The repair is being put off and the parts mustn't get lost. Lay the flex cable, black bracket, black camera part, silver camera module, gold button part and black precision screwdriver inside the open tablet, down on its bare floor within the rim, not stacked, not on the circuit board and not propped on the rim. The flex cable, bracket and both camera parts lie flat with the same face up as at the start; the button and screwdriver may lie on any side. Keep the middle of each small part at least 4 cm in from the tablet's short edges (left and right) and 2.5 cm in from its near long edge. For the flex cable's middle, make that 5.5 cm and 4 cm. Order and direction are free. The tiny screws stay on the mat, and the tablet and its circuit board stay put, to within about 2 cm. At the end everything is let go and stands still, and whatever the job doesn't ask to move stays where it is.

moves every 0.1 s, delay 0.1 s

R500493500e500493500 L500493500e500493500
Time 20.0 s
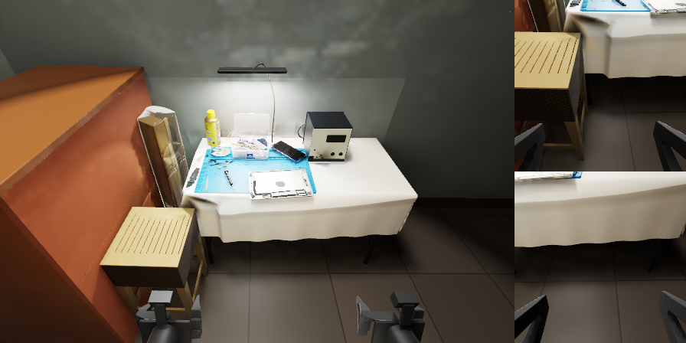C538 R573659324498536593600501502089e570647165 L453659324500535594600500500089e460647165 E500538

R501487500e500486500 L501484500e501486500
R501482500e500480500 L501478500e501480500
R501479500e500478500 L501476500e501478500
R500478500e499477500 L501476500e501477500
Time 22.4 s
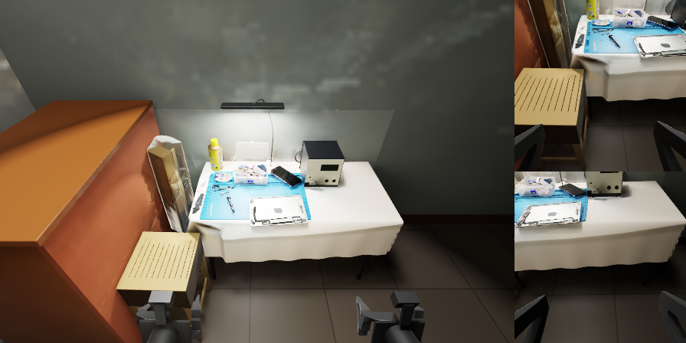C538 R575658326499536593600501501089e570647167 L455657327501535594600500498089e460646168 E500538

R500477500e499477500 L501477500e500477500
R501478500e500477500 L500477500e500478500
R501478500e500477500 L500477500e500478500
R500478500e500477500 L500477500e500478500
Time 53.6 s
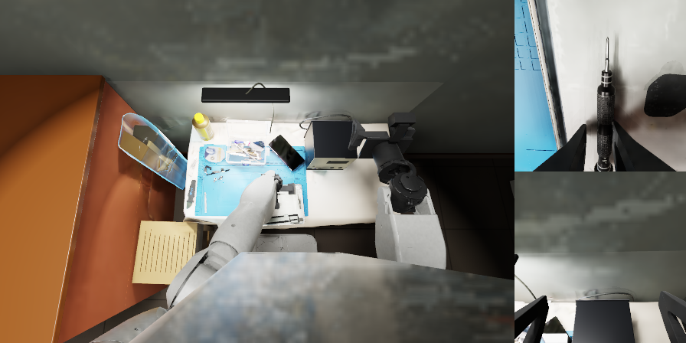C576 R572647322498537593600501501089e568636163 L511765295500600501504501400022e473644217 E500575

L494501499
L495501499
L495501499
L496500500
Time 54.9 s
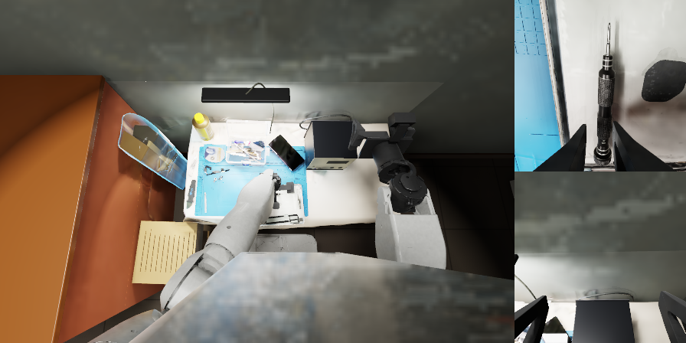C576 R572647322498537593600501501089e568636163 L508761295499600500509500400023e469645215 E500575

L468475510500477499506
L456490513500477499500e489500494
L447499515500476499500
L445499517500477499500
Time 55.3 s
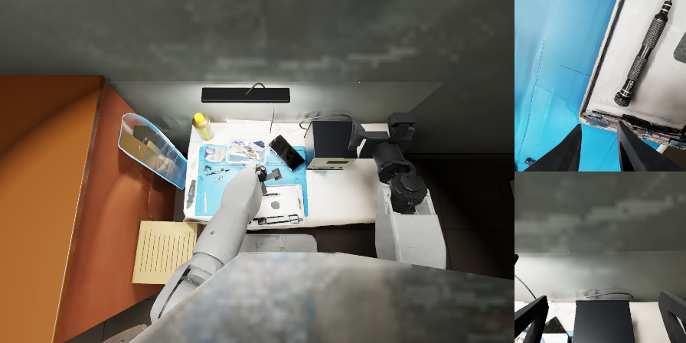C576 R572647322498537593600501501089e568636163 L493753300499600500539501408029e466645210 E500575

L449498516500477499500
L453497516500477499500
L458499517500477499500
L462502517500477498500
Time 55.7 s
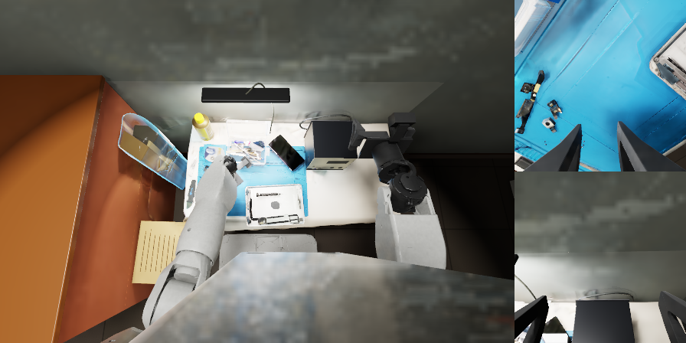C576 R572647322498537593600501501089e568636163 L469754306498600500567501426029e463646212 E500575

L482509515500480498500e521497522
L500515513501483498500e528495525
L516516508500491497500
L523514505500498495500
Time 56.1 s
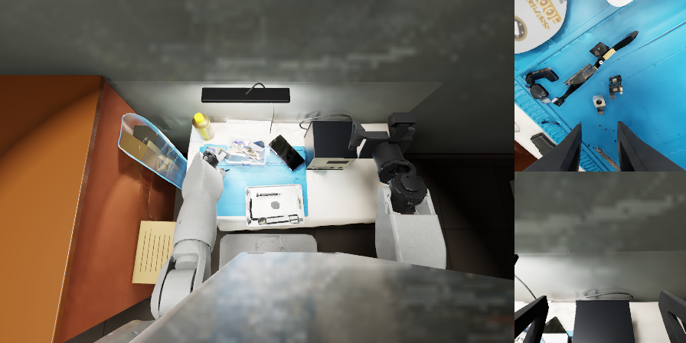C576 R572647322498537593600501501089e568636163 L455759310496600500584503446029e467645219 E500575

L513509506
L506507507
L506504506
L508502506
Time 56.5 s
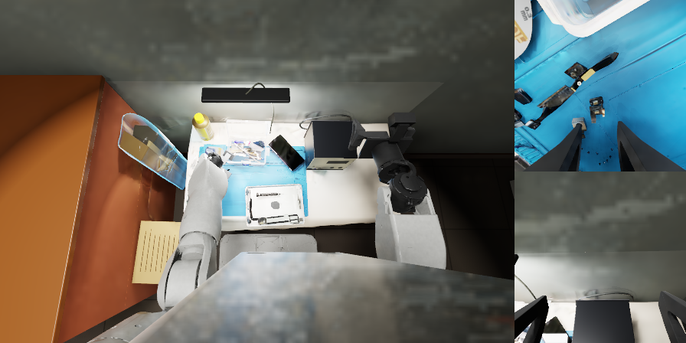C576 R572647322498537593600501501089e568636163 L459763310498600499585501447029e469644224 E500575

L507500505
L507499504
L507498504
L507498504
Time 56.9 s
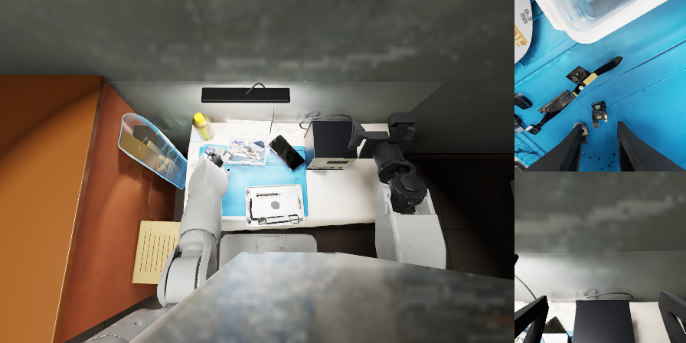C576 R572647322498537593600501501089e568636163 L459764311498600499585501447029e469644225 E500575

L507498504
L506498503
L505498501
L503499500
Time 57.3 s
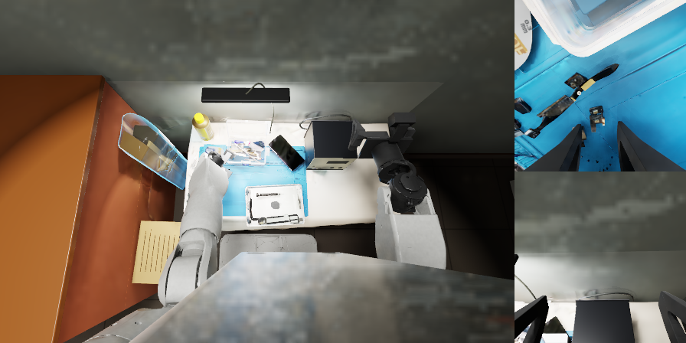C576 R572647322498537593600501501089e568636163 L460764312499600500585501447029e470644226 E500575

hold
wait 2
L500501502
L501503504
L500503504
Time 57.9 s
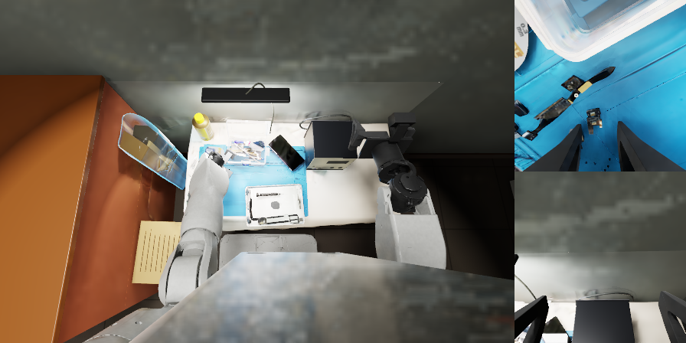C576 R572647322498537593600501501089e568636163 L460765312500600500585500447029e470644226 E500575

L500502504
L500502502
L500503501
L500503501
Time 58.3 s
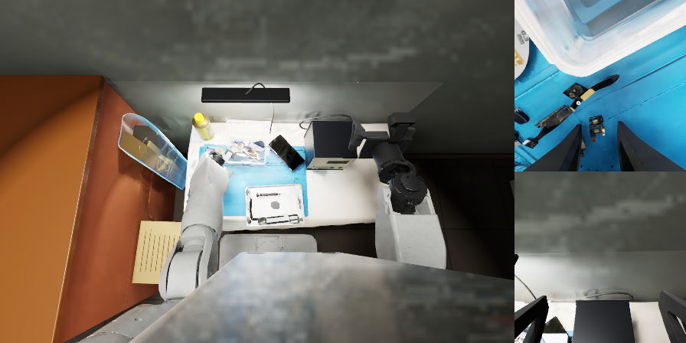C576 R572647322498537593600501501089e568636163 L460766313499600500585500447029e470643228 E500575

L500502501
L500501502
L500502501
L501502501
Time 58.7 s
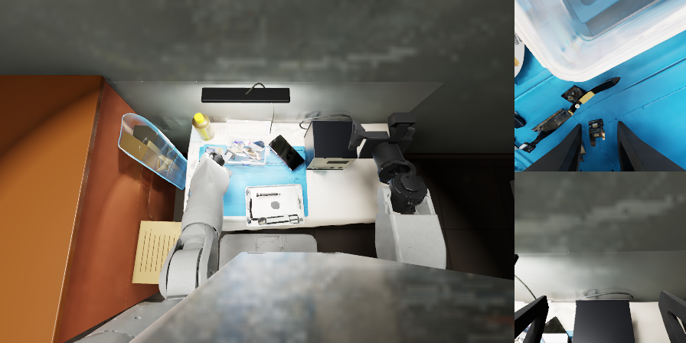C576 R572647322498537593600501501089e568636163 L460767313499600500585500447029e470643229 E500575

L501502501
L500502501500500500495e494500501
L500501501501500500495e493500500
L500501500501501500492
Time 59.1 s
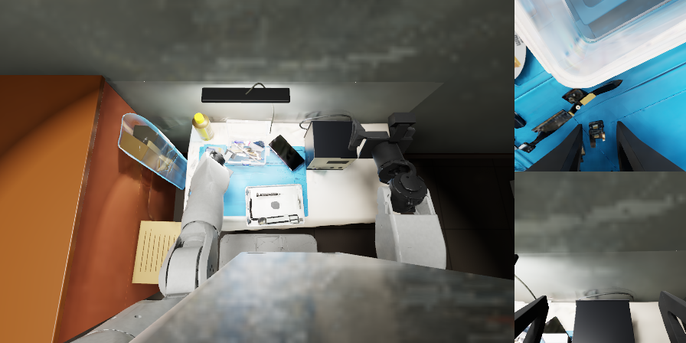C576 R572647322498537593600501501089e568636163 L460767313499600499585500448026e470643230 E500575

L503499501501501499492
L503498500501501499492
L501499499500500500492
L500500498499500500494
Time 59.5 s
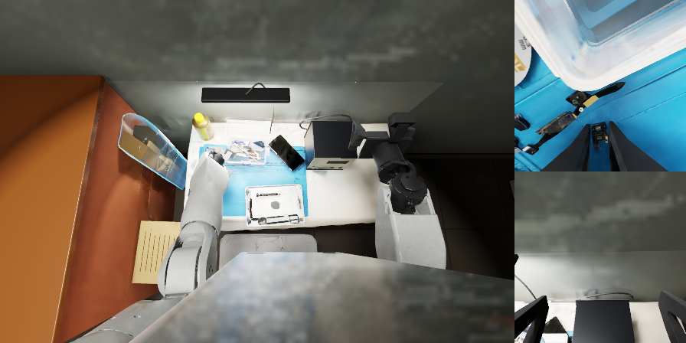C576 R572647322498537593600501501089e568636163 L460767313500600500585500447014e469643230 E500575

L500500498499500500495
L500499500500500500495
L500500499500500500495
L500499500500500500495
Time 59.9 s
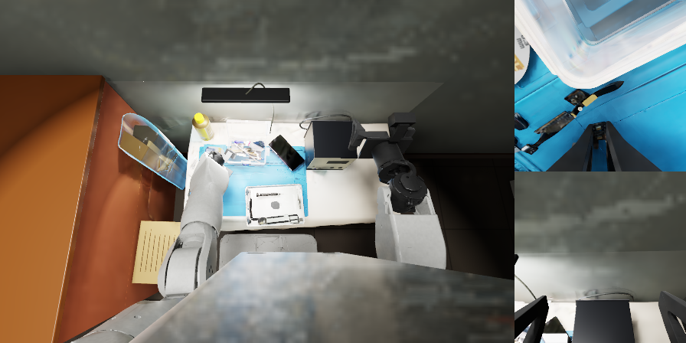C576 R572647322498537593600501501089e568636163 L460767313500600500585500447011e469643230 E500575

L500488500500500500506
L500478499
L509471490500507501500
L518471480500514501500
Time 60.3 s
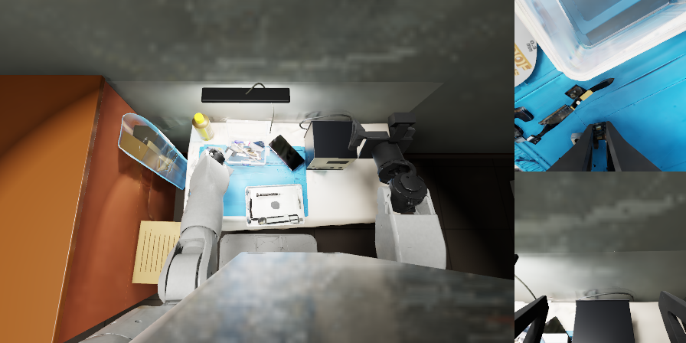C576 R572647322498537593600501501089e568636163 L463761314501600500584499446011e469644225 E500575

L529484466500517501500
L535497456500517501500
L541504452499517501500
L545503453499518500500
